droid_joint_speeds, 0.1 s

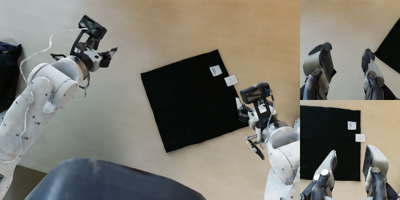R joints -85 -60 97 -116 -53 -28 60, 462 -250 199, 69 42 -60, 58 -81 9, 46. L joints 74 -63 -74 -113 63 5 -56, 513 197 210, 78 -24 -58, -32 -95 -4, 45. Camera 193 -25 1025, 22 6 -97, 25 -97 0

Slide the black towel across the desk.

[0.11, 0.21, -0.05, 0.27, 0.17, -0.46, -0.08, 0.62, 0.03, -0.13, 0.29, -0.09, 0.23, 0.14, -0.05, 0.63]
